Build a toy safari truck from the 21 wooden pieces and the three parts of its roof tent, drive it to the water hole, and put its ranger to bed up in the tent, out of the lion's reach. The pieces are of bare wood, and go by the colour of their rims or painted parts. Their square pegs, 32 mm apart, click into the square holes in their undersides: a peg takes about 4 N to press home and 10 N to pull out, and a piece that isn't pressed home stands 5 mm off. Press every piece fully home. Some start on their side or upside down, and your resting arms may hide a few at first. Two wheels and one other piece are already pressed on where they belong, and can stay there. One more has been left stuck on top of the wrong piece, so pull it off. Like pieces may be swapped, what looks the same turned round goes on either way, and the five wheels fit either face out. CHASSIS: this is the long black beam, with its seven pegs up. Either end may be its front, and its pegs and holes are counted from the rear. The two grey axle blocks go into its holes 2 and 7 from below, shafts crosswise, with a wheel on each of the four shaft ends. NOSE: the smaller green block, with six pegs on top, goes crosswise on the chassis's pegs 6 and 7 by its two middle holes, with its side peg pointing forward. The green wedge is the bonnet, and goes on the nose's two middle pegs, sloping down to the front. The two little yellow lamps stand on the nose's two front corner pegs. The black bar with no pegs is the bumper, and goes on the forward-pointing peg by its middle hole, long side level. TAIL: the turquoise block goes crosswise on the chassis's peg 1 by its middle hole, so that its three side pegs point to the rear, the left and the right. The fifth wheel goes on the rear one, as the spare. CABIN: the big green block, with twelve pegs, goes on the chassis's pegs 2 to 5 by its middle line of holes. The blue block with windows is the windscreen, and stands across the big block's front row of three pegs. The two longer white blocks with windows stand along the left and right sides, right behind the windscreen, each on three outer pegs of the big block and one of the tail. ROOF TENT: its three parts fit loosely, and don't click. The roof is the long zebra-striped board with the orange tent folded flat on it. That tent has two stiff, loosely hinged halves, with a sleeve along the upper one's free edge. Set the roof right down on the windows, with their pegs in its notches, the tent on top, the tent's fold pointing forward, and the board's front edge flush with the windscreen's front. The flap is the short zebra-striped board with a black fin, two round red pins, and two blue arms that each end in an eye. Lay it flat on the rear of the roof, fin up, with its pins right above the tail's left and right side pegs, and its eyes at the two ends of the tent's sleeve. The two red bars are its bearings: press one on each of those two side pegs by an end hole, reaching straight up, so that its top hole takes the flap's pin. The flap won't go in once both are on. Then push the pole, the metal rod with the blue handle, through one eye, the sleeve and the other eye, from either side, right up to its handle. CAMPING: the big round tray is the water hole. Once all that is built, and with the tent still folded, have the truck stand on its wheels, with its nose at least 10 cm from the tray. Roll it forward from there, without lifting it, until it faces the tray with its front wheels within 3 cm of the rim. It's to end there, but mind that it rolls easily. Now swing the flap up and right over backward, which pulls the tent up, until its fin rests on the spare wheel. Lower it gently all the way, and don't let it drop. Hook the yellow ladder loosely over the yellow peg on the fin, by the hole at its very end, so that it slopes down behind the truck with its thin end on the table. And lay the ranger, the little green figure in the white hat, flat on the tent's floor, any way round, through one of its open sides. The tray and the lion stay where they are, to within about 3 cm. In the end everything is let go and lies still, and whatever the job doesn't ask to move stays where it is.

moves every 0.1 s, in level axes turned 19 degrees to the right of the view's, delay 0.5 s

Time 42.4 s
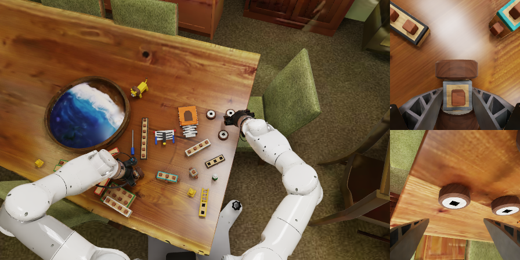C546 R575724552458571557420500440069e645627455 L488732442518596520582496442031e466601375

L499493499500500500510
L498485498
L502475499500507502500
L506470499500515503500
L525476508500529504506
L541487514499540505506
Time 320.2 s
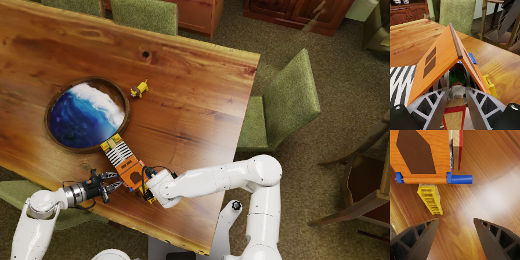C546 R525696433472594518556500583044e615634456 L486695427559548565575499433021e475639310

L484492484
L492496491e501493496
L496499497e499493498
hold
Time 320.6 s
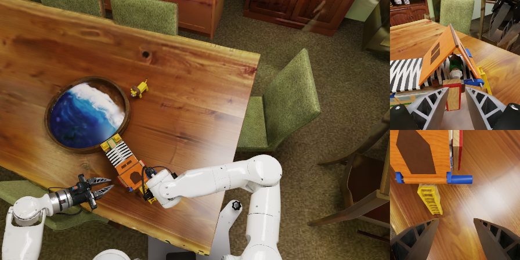C546 R525696433472594518556500583044e615634456 L478691418559547565574499433021e478640306

hold
hold
hold
hold
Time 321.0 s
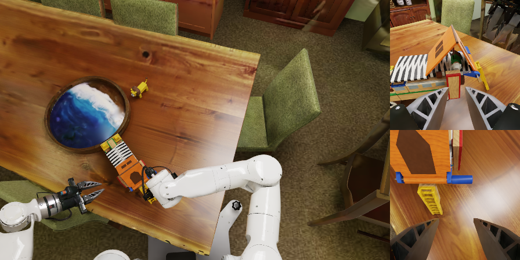C546 R525696433472594518556500583044e615634456 L474689414559548566575499434021e479639305

hold
hold
hold
hold
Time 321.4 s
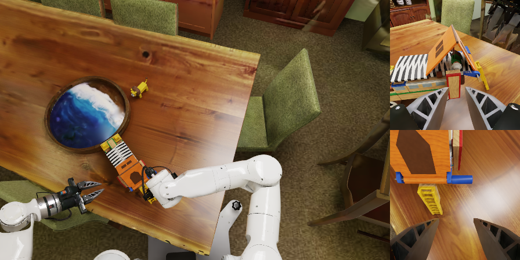C546 R525696433472594518556500583044e615634456 L474689414558548566575499434021e479638305

hold
hold
hold
hold
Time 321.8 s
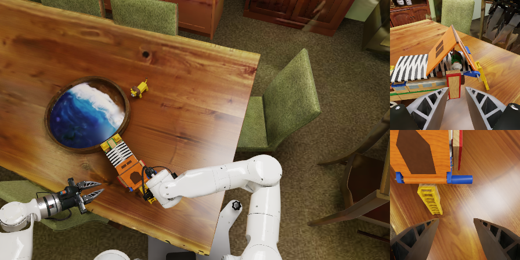C546 R525696433472594518556500583044e615634456 L474689414558548566575499434021e479638305

hold
hold
hold
hold
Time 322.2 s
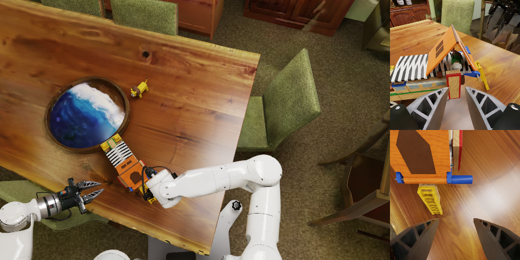C546 R525696433472594518556500583044e615634456 L474689414558548566575499434021e479638305

done
